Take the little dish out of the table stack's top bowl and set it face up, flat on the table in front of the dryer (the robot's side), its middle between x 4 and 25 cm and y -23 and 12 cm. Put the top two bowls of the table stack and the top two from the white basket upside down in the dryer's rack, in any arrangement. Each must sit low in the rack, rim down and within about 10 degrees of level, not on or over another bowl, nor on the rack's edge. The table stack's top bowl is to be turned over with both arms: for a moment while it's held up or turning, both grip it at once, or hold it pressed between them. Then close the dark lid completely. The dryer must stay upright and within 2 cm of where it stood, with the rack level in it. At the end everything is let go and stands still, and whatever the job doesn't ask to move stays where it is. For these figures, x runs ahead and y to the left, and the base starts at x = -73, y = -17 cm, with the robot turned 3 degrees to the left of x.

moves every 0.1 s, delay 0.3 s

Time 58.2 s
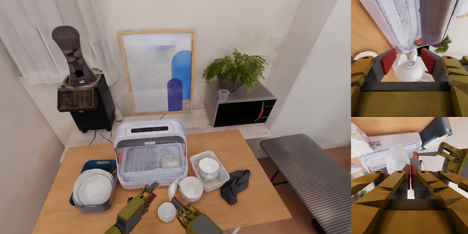C540 R499676325432513573429461441001e606638206 L480675336543541580520409536054e400637202 E500541

L521505507499504499495
L523504508500505499500
L521504506499504500500
L517502504
L513502502500502500500
L511502500
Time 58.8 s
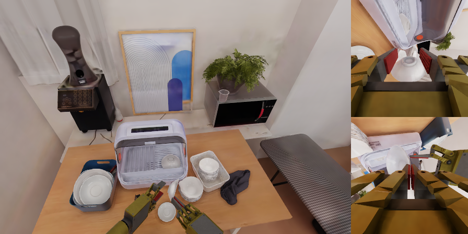C540 R499676325432513573429461441001e606639206 L487677338547541578521409536048e400640207 E500541

L509501499
L505501499500500500494
L501501499500499500494
L500500500500500500488
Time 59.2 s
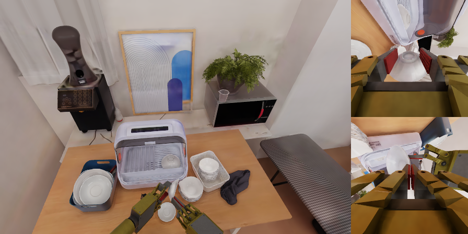C540 R499676325432513573429461441001e606639206 L493678339550542576522409536048e402641212 E500541

L500501500500500499488e495501503
L500500500500500500488
L501500499500500500488
L501500500500500500494
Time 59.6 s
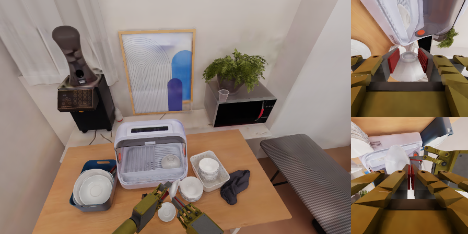C540 R499676325433513573429461441001e606638206 L494678339549543576523410536040e404641211 E500541

L500501500500500500494
L500500500500500500494
L500500500500500500504
hold
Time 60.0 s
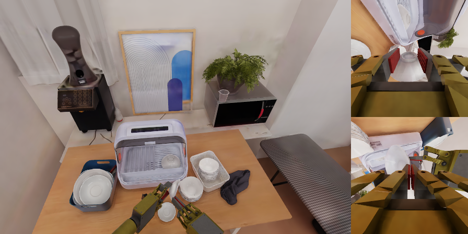C540 R499676325433513573429461441001e606638206 L494678339549542576522409536039e403641212 E500541

hold
hold
hold
hold
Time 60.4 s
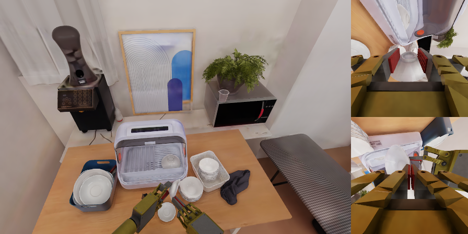C540 R499676325433513573429461441001e606638206 L494678339549542576522409536039e403641212 E500541

hold
R500501500500500500514
R500501499500500500514
R500500500500500500513
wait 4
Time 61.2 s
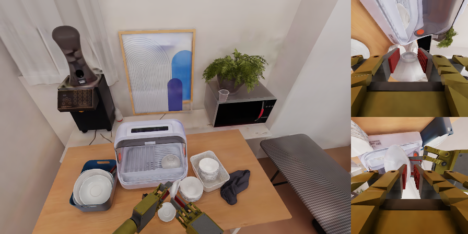C540 R499675325433513573429461441014e607638206 L494678339549542576522409536039e403641212 E500541

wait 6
R508499491500500500509
R516497483500500499509
R522497487501497492531 L480495505502501506500
R525495495502495486526 L459490510504502512500
R527495501503494482518 L467491511506503514500
R528494505503493480500 L478494511506503516500
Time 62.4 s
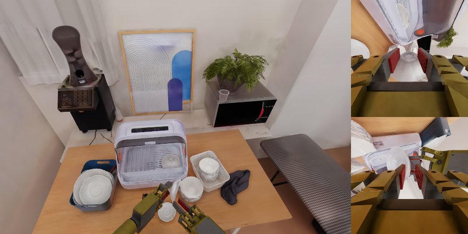C540 R502675322433513573429461441020e609637203 L494678339549542576522409536039e403641212 E500541

R521498505503492479500 L488500511506503519500
R517500506504492478500 L496500512508503520500e513504511
R511504505504492478500 L498501511508503519500e519503506
R506506503506490476500e560513559 L498501511507503519500
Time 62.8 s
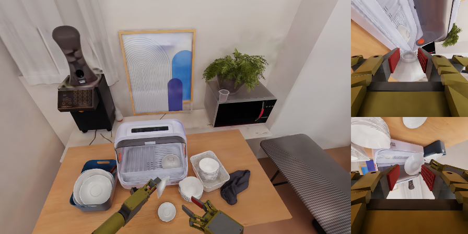C540 R514673321431531565429487431046e608633196 L480676343541547578546415527039e391642220 E500541

R505507504507490476500 L498502512507503520500
R504508504506490477500 L499500512507503520500e520502505
R503507504505490479500 L499500511507503520500e522501501
R503507504504491478500 L498502510507503519500
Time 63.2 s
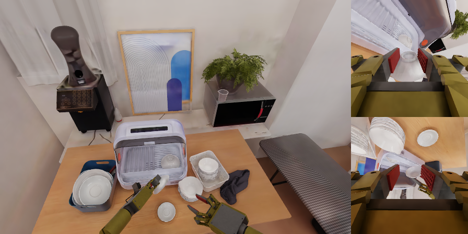C540 R519676323438550560437513423046e624637213 L478677348530549582571431515039e396643224 E500541

R504507504504491478500e483507536 L498502512508503520500
R504506506505491479500 L498501512507503520500e515500507
R503507505503492480500 L499502511507503520500e515500505
R503507505503492479500e456510503 L499502511507502519500
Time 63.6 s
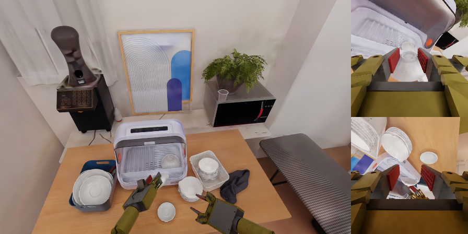C540 R521679324448564556454534418046e631639236 L477677352521548585588452506039e402644227 E500541

R502506504504492479500e451509492 L498503511507503520500
R501507502503492480500 L498502511507503520500
R502507503503493480500 L499500507504502511500
R502507505504492480500e460501492 L501499502e505500495
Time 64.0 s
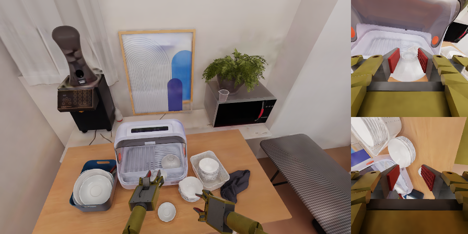C540 R524683326466577554484552416046e615643242 L476678358509542590599485497039e408644232 E500541

R500511506503494486500e470500491 Le505500492
R499515508501497491500 L498502500
R498518511500498495500
R497519515e487499491
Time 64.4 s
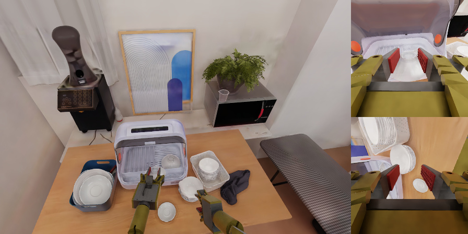C540 R525687328484581556511558419046e599644241 L476677361506538592600500494039e410644234 E500541

R499511508e488500486
R500504501
hold
hold
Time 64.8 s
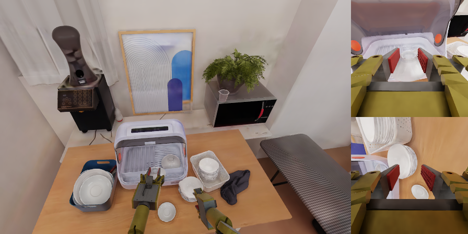C540 R525694332488582556517557420046e594644240 L476678360506538592600500494039e410644234 E500541

hold
R500504503500501500473 L499503522
R500507506501501500473 L498507544
R500508507501500500482 L497507550
R501508507e493499493 L497506551
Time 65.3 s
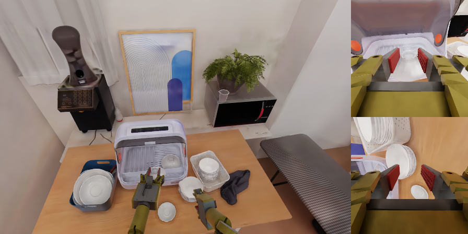C540 R525695332488582556517557420046e593644239 L476678360506538592600500494039e410644234 E500541

R501507506500500500505e490499492 L497508548
R499507503 L497510546e498489548
R499506504 L497514541e497486547
R499507504 L498515538
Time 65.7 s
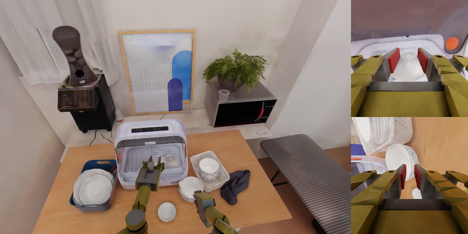C540 R525698336488581557516558420017e591644238 L475682382506539592600500493039e413641251 E500541

R500504503500500500490 L498520533
R500501501500500500490 L498520531
R500500500500500500493 L498519524
L499515518e509480530
